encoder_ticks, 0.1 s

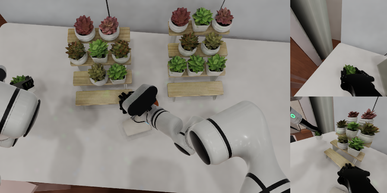R joints 92 121 -52 61 -25 -43 9, 432 55 56, 55 55 -63, 71 -70 0, 7. L joints -91 -103 74 -86 -3 39 -46, 463 383 109, 63 29 -72, 41 -91 -1, 43. Camera 150 -3 850, 34 -2 -94, -1 -100 2
3099,3425,1453,2741,1763,1561,2150,7,1009,881,2895,1070,2016,2487,1527,43

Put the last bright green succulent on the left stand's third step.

3098,3428,1451,2746,1765,1571,2150,7,962,923,2908,910,2168,2683,1546,0
